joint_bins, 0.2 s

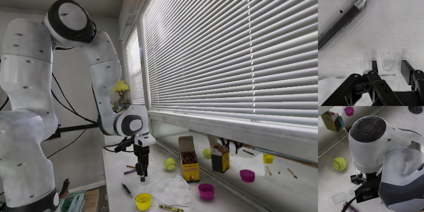R joints -3 10 29 -155 -16 163 67, 350 205 22, 0 1 -100, 42 91 1, 42. Camera 266 -526 389, 25 97 -5, 96 -26 -9

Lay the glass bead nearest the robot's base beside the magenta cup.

130 131 124 129 123 130 131 120
